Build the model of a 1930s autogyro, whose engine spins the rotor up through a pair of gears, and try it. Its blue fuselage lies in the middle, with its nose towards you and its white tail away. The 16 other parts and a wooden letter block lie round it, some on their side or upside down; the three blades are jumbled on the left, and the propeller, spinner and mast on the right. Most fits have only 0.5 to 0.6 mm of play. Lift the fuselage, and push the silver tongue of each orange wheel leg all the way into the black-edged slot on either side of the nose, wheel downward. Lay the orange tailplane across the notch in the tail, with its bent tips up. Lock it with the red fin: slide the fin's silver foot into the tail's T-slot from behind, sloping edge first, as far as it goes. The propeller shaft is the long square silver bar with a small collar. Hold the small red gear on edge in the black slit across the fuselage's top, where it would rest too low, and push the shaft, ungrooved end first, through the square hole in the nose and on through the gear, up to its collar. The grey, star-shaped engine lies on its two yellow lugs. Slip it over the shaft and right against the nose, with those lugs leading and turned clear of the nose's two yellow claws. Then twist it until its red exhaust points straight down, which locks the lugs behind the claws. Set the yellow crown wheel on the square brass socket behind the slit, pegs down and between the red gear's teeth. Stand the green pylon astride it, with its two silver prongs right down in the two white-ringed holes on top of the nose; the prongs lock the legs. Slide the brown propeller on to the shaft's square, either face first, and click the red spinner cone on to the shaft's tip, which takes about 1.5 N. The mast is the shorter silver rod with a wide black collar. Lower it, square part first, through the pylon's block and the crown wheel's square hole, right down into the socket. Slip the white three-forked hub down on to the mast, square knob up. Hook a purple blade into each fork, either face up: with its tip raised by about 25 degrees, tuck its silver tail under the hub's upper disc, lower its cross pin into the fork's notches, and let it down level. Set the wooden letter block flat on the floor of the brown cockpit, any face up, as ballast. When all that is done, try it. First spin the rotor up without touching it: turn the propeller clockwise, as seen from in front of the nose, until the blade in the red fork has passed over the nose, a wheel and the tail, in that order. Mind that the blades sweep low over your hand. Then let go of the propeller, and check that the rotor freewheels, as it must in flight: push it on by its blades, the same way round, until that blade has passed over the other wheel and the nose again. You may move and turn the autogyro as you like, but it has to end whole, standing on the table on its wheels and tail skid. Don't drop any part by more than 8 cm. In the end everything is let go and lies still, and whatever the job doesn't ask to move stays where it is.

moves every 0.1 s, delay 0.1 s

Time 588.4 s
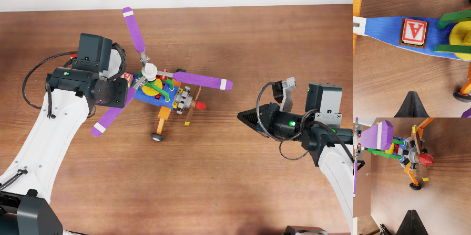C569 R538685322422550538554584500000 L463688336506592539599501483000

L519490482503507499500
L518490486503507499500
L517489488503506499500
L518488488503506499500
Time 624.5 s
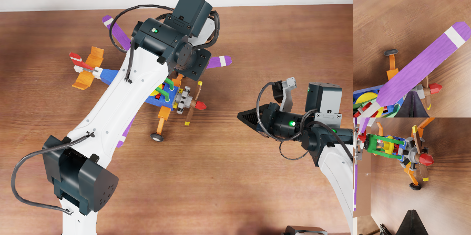C569 R538685322422550538554584501000 L509672350522589540587501450000

L494508499497499502500
L494506499497499501500
L494504499
L494504499
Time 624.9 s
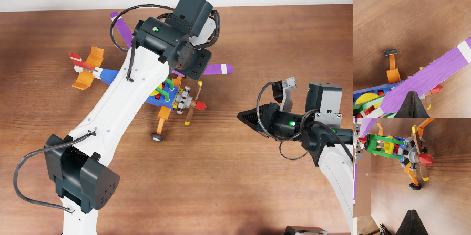C569 R538685322422550538554584501000 L509673350520590538587501451000

L497502500
L499502499
L500502499
hold
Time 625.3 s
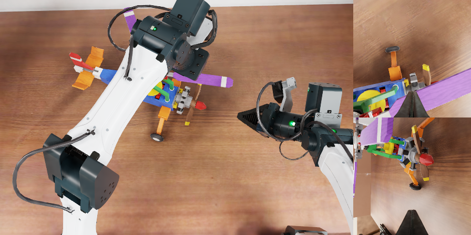C569 R538685322422550538554584501000 L508674350520590538587501451000

hold
hold
hold
hold
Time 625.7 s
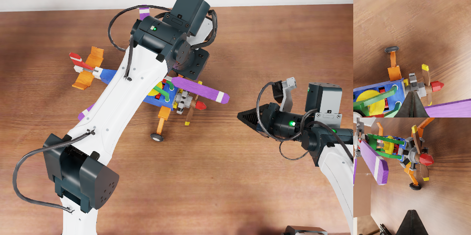C569 R538685322422550538554584501000 L508674350520590537587501451000

hold
hold
hold
hold
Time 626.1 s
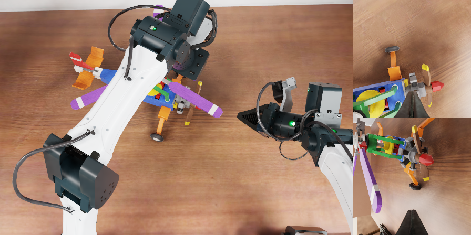C569 R538685322422550538554584501000 L508674350520591537587501451000

hold
hold
hold
hold
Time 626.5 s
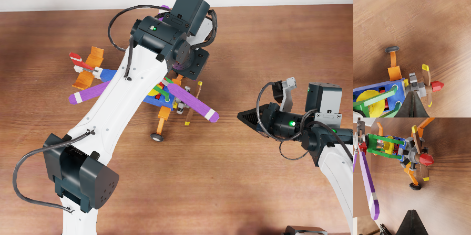C569 R538685322422550538554584501000 L508674350520591537587501451000

L483486496498496501500
L467471492497493501500
L459464495499490500500
L460463498501489498500
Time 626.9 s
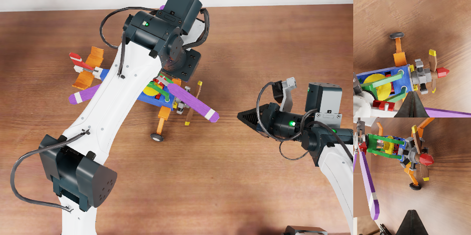C569 R538685322422550538554584501000 L498671348514594532590501456000

L462466494501490499500
L475467495504493498500
L474472494505492497500
L468477491503491498500
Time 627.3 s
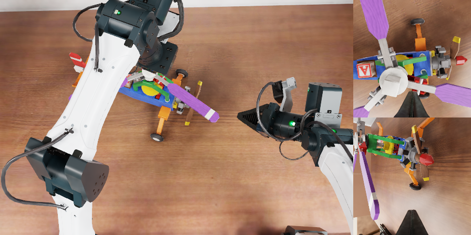C569 R538685322422550538554584501000 L489669347510595528593501463000

L458483487501489499500
L470486489501491499500
L473496488500492500500
L473503488500492500500
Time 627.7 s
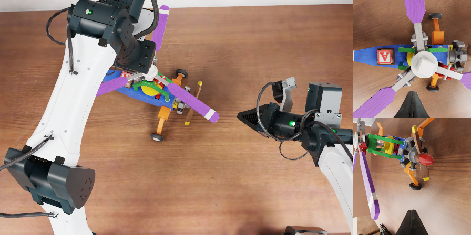C569 R538685322422550538554584501000 L477667345507596528596501472000

L470505489500492500500
L472501491501492500500
L480499492502494499500
L486498493503496499500
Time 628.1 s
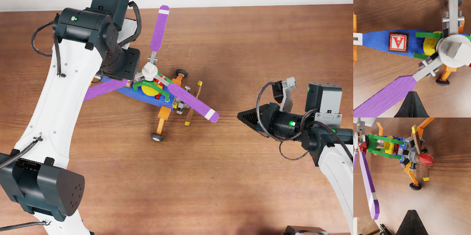C569 R538685322422550538554584501000 L468673343504597524598501479000

L489498494503496499500
L491496494503497499500
L492495495503498499500
L493494495504498499500
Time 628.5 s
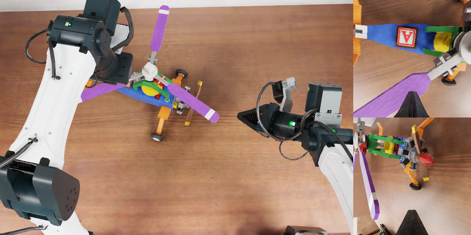C569 R538685322422550538554584501000 L464676342503597523598501482000

L493493496504498499500
L494493495504498500500
L495492496504498500500
L496491496504499500500
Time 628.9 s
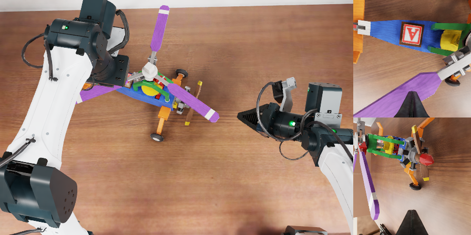C569 R538685322422550538554584501000 L462678341502597522599501484000

L497489497504499500500
L498488497504499500500
L498487497505499500500
L498487498505499500500
L498487497504499500500
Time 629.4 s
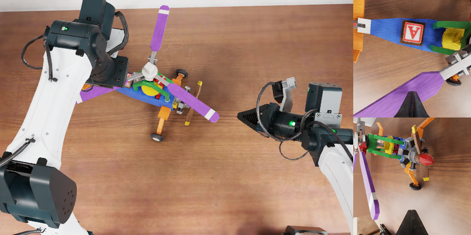C569 R538685322422550538554584501000 L462678341502597523599501485000

L499489498504500500500
L499494499
hold
hold
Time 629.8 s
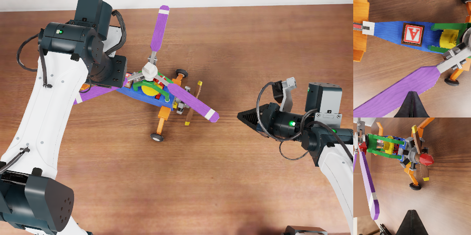C569 R538685322422550538554584501000 L462675340503596526599501485000

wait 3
L489489507500496500500
L478477513500493500500
L474491520501492500500
L478516523501493500500
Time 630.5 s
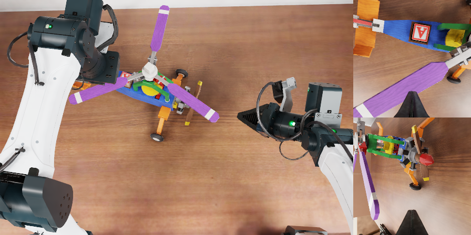C569 R538685322422550538554584501000 L457671341502596527599501489000

L488527515498496500500
L494534505495498500500
L498535503495499500500
L500535498496500500500
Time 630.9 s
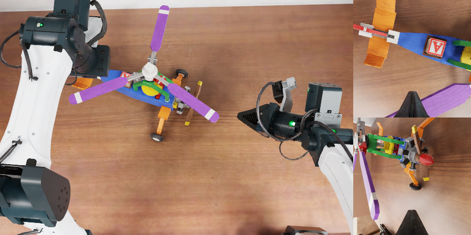C569 R538685322422550538554584501000 L453676346501596529600501494000

L501533495496500500500
L503522485497501500500
L505509478
L509498471501503500500
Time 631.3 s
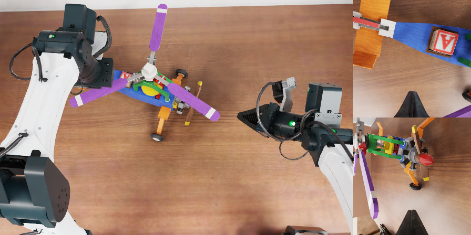C569 R538685322422550538554584501000 L452687343500597525600501494000

L513494470502505500500
L519496470501507500500
L522499471500508500500
L523500474500508500500
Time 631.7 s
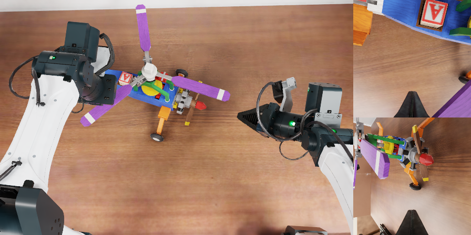C569 R538685322422550538554584501000 L456686332502597526599501489000

L523500478500508500500
L520500483500507500500
L517500487500506500500
L516500489500506500500
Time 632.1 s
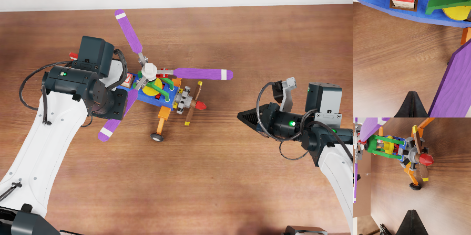C569 R538685322422550538554584501000 L462686326504597526598501481000

L516500490500506500500
L517499491500506500500
L517499491500506500500
L514489492500505500500
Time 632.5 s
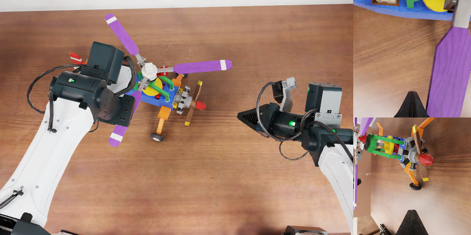C569 R538685322422550538554584501000 L466686323505597526597501476000

L511480493500504500500
L508469497
L507458504503502499500
L506468506503501499500
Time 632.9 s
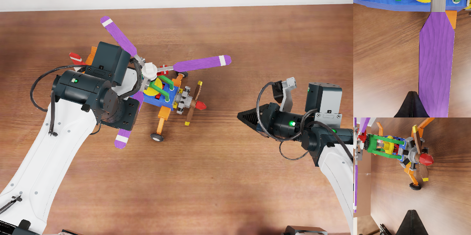C569 R538685322422550538554584501000 L468681320505597523596501472000

L506483506
L505495503
L505497502
L505497503
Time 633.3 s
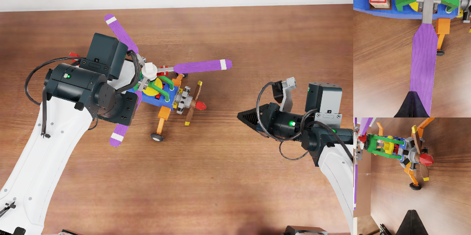C569 R538685322422550538554584501000 L469675320506597525596501472000

L504498503
L502500502
hold
hold
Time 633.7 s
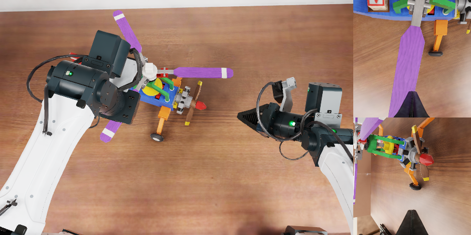C569 R538685322422550538554584501000 L470674321506597525596501471000

hold
hold
hold
hold
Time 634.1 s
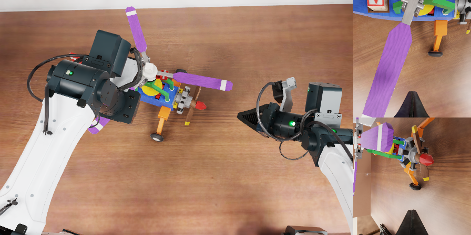C569 R538685322422550538554584501000 L470674321506597525596501471000

hold
hold
hold
hold
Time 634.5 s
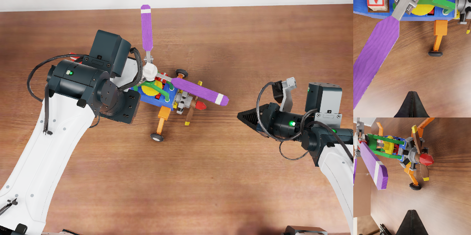C569 R538685322422550538554584501000 L470674321506597525596501471000

hold
hold
L495492512500497500500
L491486522500495500500
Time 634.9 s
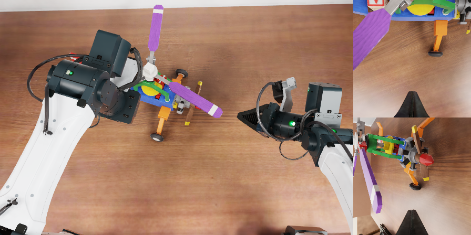C569 R538685322422550538554584501000 L470674322506597524596501471000

L488484528501494500500
L487489522501495500500
L489499517501496500500
L491507514500496500500
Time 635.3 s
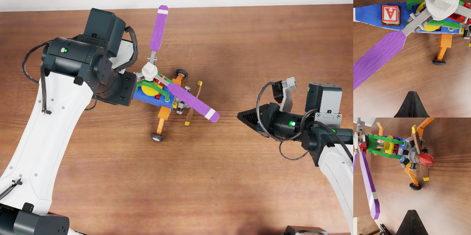C569 R538685322422550538554584501000 L468670329505597525597501476000

L492511513500497500500
L492510513501497499500
L493508510
L493509508500498500500
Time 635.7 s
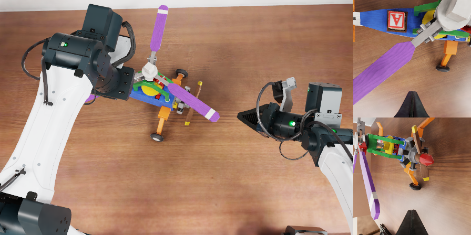C569 R538685322422550538554584501000 L466672333505596526598501478000

L494512507
L494513507499498500500
L493513506
L494511503
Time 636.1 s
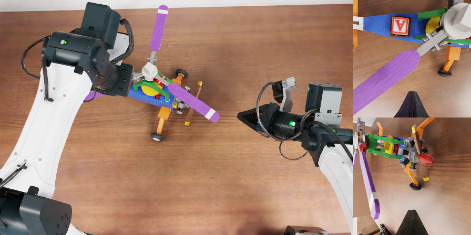C569 R538685322422550538554584501000 L466673335504596527598501480000

L494511501
L495511500
L495510499
L495509499
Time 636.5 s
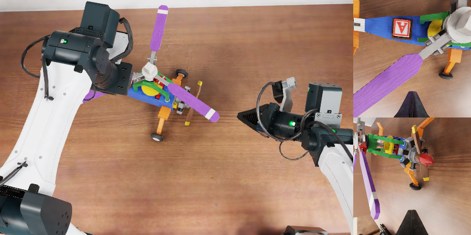C569 R538685322422550538554584501000 L465673336504596528598501480000

L495509499
L496508499
L499506499
L500503499
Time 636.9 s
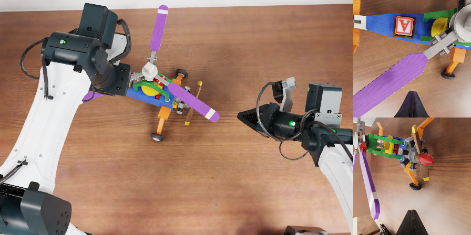C569 R538685322422550538554584501000 L464675336504596526598501481000

hold
hold
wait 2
L489488509500496500500
L478476518500493500500
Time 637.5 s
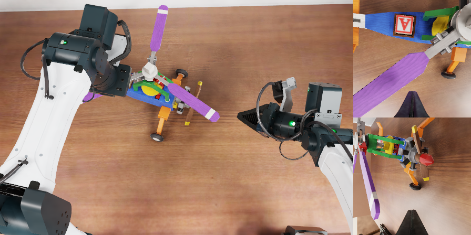C569 R538685322422550538554584501000 L464676336503597525598501482000

L472484526502491500500
L473497529504491499500
L481506521502494500500
L489513515502496500500
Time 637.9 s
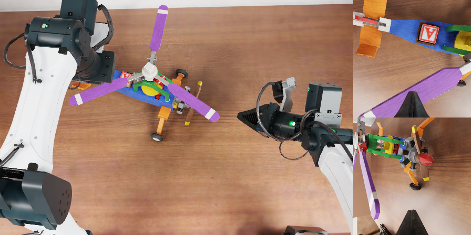C569 R538685322422550538554584501000 L453676343500597523600502493000

L496515511503498500500
L499520503
L499523496
L501515487
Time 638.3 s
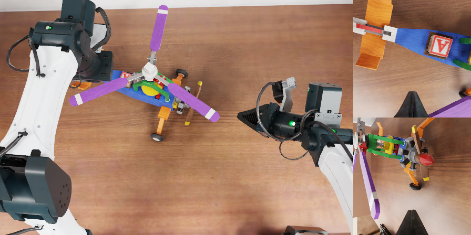C569 R538685322422550538554584501000 L453685346500597525600502494000

L503505479501501500500
L508492472503503499500
L512484470505504499500
L518483470505506499500
